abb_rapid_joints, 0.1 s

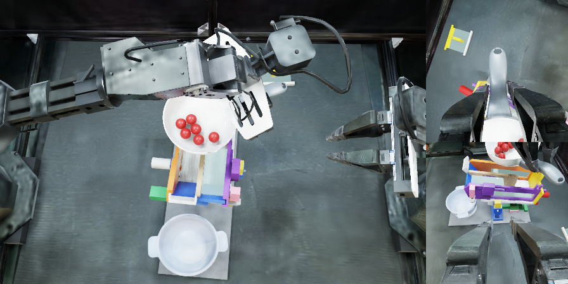R joints -10 -55 49 7 35 -8, 29 -192 306, 8 87 -48, 100 -8 1, 20. L joints 6 25 -41 15 79 -16, 116 -77 299, 30 -41 -86, -90 -41 -12, 22. Camera -173 -23 868, 35 2 -94, 2 -100 -1
T_ROB_R: MoveAbsJ [-10.5,-55.0,48.6,7.3,34.5,-8.2], vmax, fine, tool0;
T_ROB_R: g_MoveTo 20.2;
T_ROB_L: MoveAbsJ [5.9,25.2,-41.3,15.4,79.3,-16.4], vmax, fine, tool0;
T_ROB_L: g_MoveTo 21.9;

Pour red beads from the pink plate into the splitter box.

T_ROB_R: g_MoveTo 20.8;
T_ROB_L: MoveAbsJ [3.7,31.7,-51.7,13.5,81.7,-12.5], vmax, fine, tool0;
T_ROB_L: g_MoveTo 0.0;
